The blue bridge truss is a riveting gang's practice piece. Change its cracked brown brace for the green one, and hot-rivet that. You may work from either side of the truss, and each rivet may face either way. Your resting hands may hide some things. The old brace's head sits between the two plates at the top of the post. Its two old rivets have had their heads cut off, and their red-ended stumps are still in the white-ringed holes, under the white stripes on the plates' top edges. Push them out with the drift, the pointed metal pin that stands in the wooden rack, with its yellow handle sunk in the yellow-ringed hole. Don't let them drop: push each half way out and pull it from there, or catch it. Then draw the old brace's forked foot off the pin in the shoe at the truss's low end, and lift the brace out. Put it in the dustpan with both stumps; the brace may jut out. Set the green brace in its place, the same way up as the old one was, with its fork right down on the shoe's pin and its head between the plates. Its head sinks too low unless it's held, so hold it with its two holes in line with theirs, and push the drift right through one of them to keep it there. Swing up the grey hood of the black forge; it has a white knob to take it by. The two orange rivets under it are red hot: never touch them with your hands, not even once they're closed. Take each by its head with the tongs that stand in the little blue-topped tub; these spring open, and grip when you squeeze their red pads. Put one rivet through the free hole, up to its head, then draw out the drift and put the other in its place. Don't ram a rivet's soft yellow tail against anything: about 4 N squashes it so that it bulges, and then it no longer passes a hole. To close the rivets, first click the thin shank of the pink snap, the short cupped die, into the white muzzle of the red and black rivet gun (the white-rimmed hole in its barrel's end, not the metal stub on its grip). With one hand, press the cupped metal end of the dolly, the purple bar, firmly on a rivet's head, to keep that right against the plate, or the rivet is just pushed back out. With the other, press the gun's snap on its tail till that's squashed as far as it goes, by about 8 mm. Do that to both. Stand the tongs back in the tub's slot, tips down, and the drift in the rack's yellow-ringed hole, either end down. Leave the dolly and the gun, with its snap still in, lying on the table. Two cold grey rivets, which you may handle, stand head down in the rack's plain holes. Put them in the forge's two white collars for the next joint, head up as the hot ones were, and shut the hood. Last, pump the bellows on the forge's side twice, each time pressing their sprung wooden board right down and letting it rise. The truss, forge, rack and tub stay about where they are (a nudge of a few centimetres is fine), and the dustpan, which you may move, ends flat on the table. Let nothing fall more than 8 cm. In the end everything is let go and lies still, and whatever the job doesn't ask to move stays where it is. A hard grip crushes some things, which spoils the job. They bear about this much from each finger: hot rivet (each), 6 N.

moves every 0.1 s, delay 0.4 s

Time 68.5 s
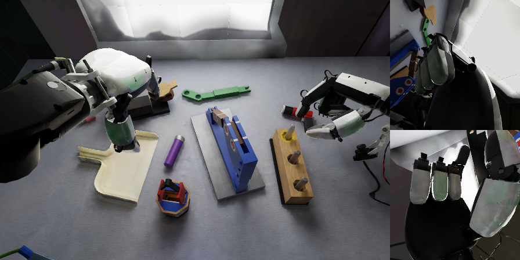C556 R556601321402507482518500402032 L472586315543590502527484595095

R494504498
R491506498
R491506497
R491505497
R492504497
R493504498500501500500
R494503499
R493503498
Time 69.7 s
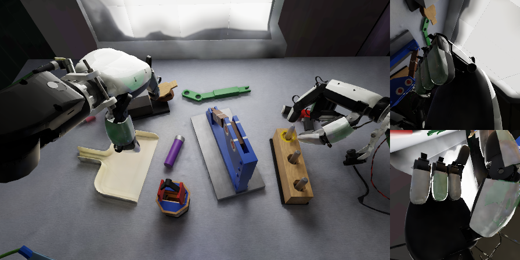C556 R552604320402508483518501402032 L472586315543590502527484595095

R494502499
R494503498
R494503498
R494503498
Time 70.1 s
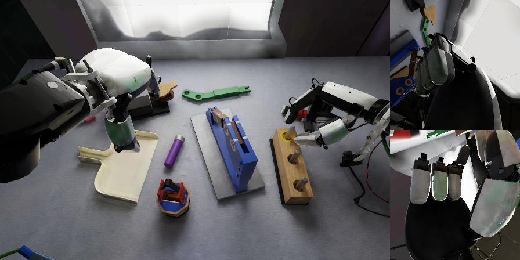C556 R550605320402508483518500402032 L472586315543590502527484595095

R494503498
R495502499
R496501499
R498500500
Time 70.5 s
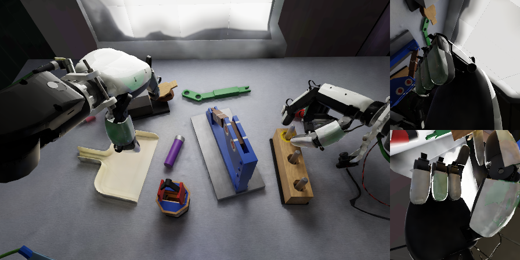C556 R549606319402508483518501402032 L472586315543590502527484595095

hold
hold
R499500499499500501470
R499500498499499501470
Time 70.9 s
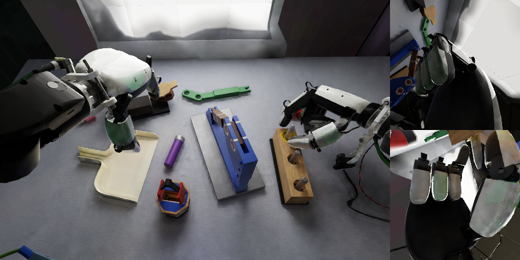C556 R548606319402507482518500402032 L472586315543590502527484595095

R500500498499499500482
R500500499500500500493
R501500500500500500493
R501500500500500500493
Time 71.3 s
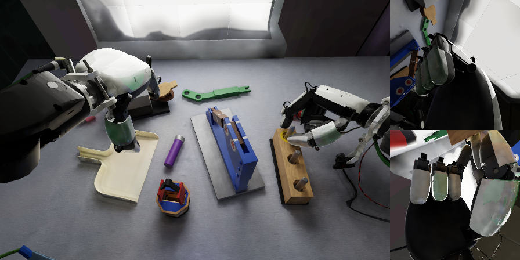C556 R548606319402507482518500402015 L472586315543590502527484595095

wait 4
R501493500
R501485500
R501480501
R501478501
R501478501
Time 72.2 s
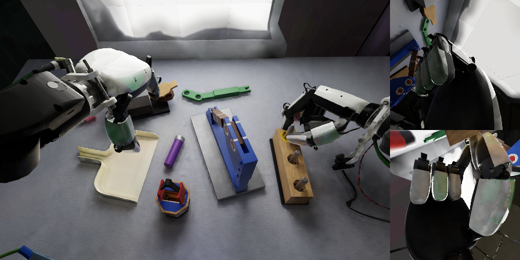C556 R547606319402507482518500402011 L472586315543590502527484595095

R501479501
R501478502
R501477502
R503478499502500499493
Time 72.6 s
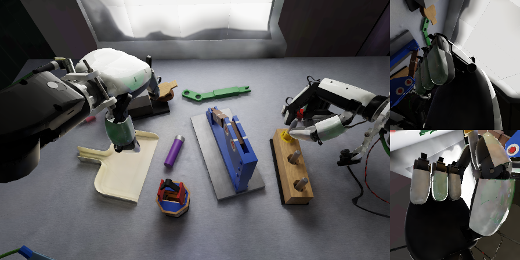C556 R547600318402507482518499402011 L472586315543590502527484595095

R504479497503500498493
R507486493504499496493
R509493490504499494493
R510497488504499493493
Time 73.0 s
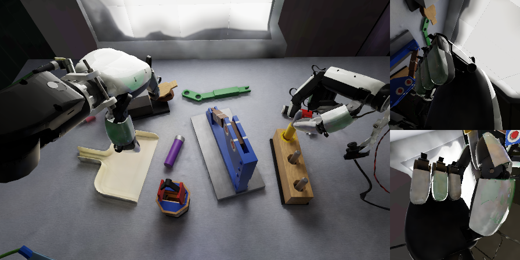C556 R547593318402507482518499402011 L472586315543590502527484595095

R510498487504499494493
R510499487505499494493
R510500487506498492493
R509501486505498491493
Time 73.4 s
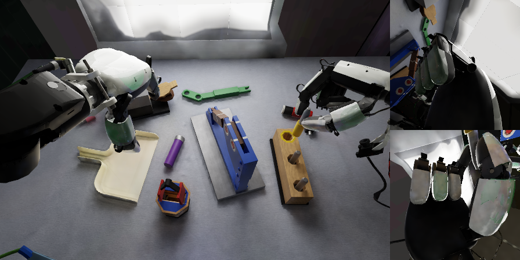C556 R550590316403515481520503402011 L472586315543590502527484595095

R507501488504498493493
R508502489504498493493
R509504490505498491493
R509505489506498490493
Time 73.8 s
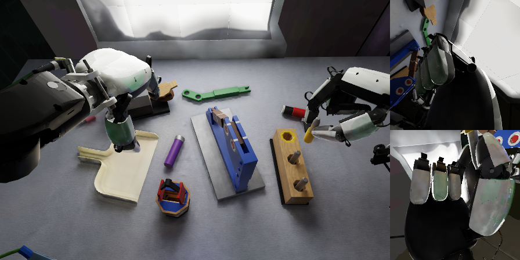C556 R553591311406527480523507403011 L472586315543590502527484595095

R505502491504498494493
R505503491503498494493
R507505492505497491493
R508506490505497490493
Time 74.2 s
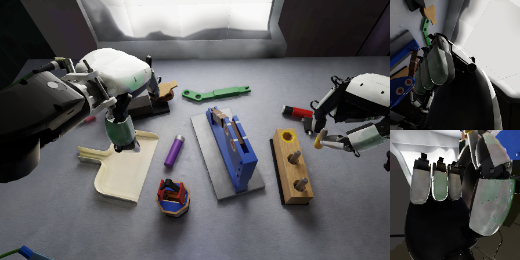C556 R556593307411540479527511404011 L472586315543590502527484595095

R508507490505497489493
R508508490506496489493
R506507491505496490493
R507507492505496490493
